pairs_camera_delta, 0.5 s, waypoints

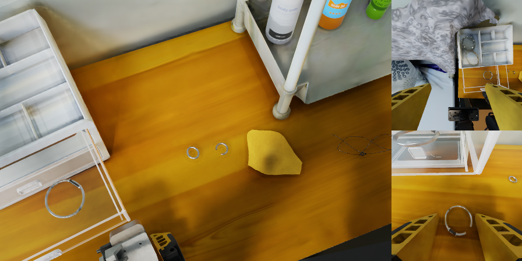R -86 168 713, -36 -46 81, 89 -42 15, 61. L -331 64 436, -17 -11 98, 92 -37 12, 94. Camera 743, 0 -35 -94

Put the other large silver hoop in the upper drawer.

R: position x=+4 y=+2 z=+9 rotation rx=+0.1 ry=+0.5 rz=-0.2 grip=-1 | L: position x=+0 y=+0 z=+0 grip=+1
